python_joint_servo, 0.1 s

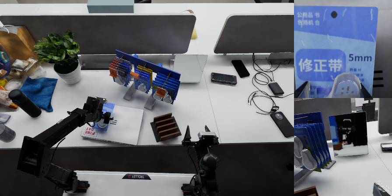R joints 5 2 2 3 0 6, 247 -287 188, 100 7 1, 7 -99 -12, 88. L joints -17 86 54 -27 -3 -4, 349 204 77, 45 -11 -88, -20 -98 2, 57. Camera -103 -48 987, 54 0 -84, 3 -100 1
right.servo_j([0.082, 0.030, 0.031, 0.053, -0.003, 0.112])
right.gripper.move(0.088)
left.servo_j([-0.292, 1.493, 0.943, -0.479, -0.050, -0.073])
left.gripper.move(0.057)

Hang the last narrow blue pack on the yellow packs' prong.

left.servo_j([-0.334, 1.409, 0.847, -0.233, -0.077, -0.075])
left.gripper.move(0.015)
